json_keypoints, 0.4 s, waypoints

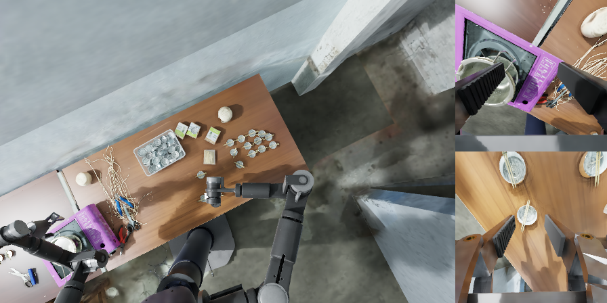R 347 -292 52, 0 0 -100, 97 -26 0, 46. L 455 431 203, -4 4 -100, 67 -74 -6, 74. Camera 436 -383 1431, 7 -2 -100, -33 -94 0
{"right": {"points": [346.7, -292.0, 171.9, 314.7, -283.8, 51.9, 378.6, -300.8, 51.9]}, "left": {"points": [459.8, 426.2, 323.0, 486.1, 396.1, 200.4, 423.2, 466.2, 206.0]}}

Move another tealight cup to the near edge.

{"right": {"points": [426.8, -396.8, 166.2, 403.7, -371.8, 46.2, 448.2, -422.8, 46.1]}, "left": {"points": [460.2, 427.6, 324.7, 486.7, 397.9, 202.0, 423.7, 467.8, 207.7]}}
